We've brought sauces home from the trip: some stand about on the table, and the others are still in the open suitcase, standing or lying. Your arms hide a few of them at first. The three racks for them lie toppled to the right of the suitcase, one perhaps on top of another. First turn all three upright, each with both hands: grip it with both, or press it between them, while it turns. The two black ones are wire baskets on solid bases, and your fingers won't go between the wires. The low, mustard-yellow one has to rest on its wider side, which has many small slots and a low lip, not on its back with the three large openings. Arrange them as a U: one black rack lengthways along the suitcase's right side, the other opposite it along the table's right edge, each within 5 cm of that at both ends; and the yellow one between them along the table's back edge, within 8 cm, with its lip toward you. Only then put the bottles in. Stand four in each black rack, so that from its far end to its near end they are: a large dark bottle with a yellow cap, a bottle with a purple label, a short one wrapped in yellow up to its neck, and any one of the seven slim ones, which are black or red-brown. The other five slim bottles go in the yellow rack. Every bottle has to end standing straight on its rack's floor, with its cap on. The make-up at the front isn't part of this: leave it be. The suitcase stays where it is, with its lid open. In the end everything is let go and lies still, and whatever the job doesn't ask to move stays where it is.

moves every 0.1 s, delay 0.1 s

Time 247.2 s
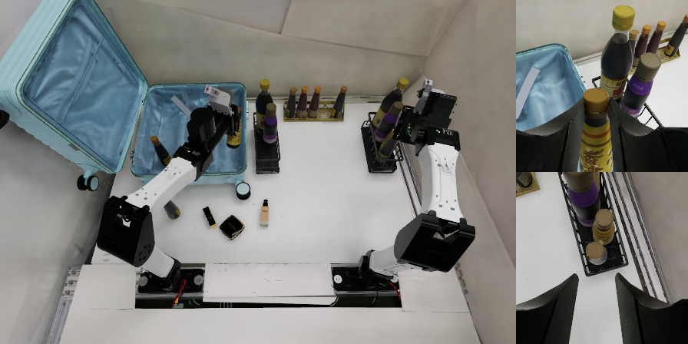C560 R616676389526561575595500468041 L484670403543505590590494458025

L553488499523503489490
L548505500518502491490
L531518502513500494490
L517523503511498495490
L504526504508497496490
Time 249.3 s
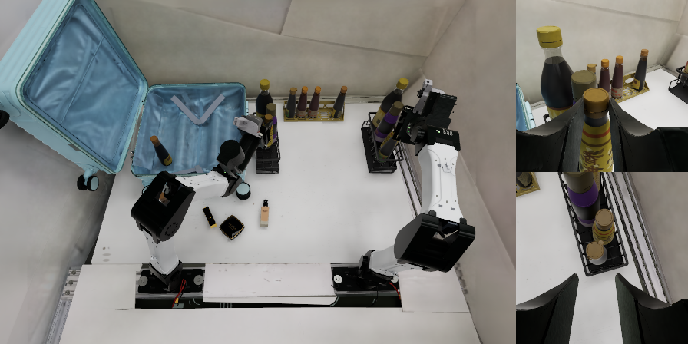C560 R616676389526561575595500468041 L507677402548475584586495449025

L497530500
L497535502
L496526506
L495516509503500498490
L493510511504500498490
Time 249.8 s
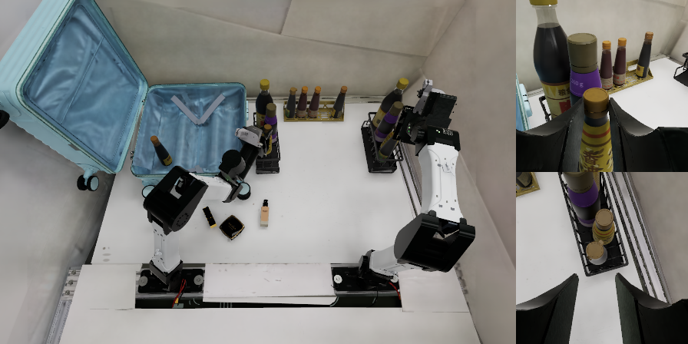C560 R616676389526561575595500468041 L506691402548476584586496450025

L494509512504501498490
L497504508503501498490
L501500505502502499490
L503500503
L504500503
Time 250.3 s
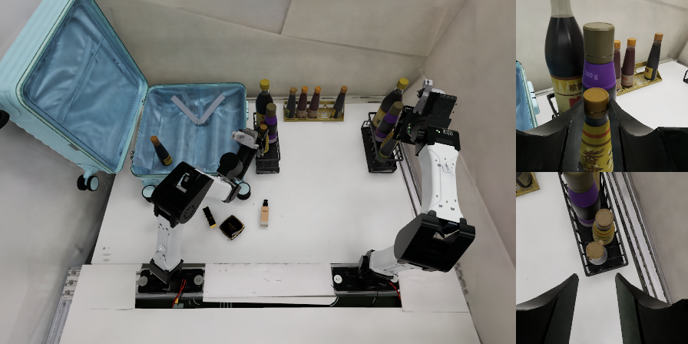C560 R616676389526561575595500468041 L503694405545472585587496452025

R486502497501497501500 L504500503
R472503494502493501500 L504500503
R446506488504487502500 L504500503500502500518
R425506485506482503500 L503500503500502500518
R413506484508479504500 L502500502499501500515
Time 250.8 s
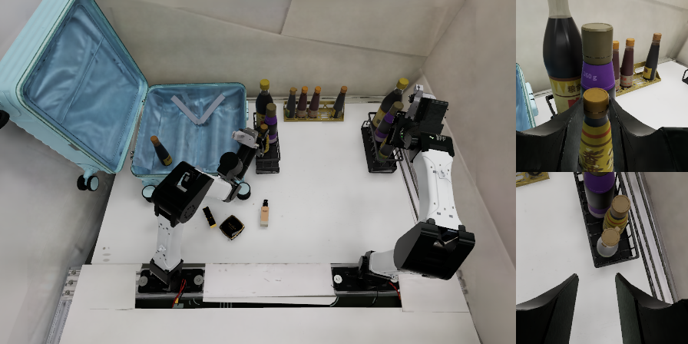C560 R607679386520561577597500475041 L504694406546471584587496451033

R409505484508479505500 L501504500
R410506485508480506500 L495498491
R411508485508481506500 L490489482
R414510485507483506505 L480478469497499501500
R416509485508484506505 L472463459497498500500
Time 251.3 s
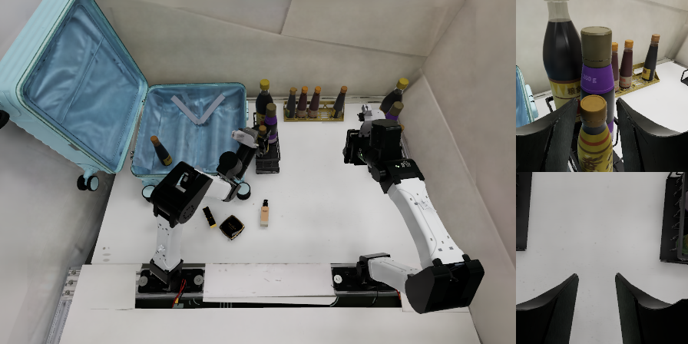C560 R569682377490555583599505509041 L503693404547472584587497450042

R416507486508485506500 L455459455492492499500
R416507487508485506500 L441467455486486499500
R416505487508485506500 L428484456478480499500
R415506488508486506500 L420499460473475500500
R414510488507486506500 L416513462468473502505
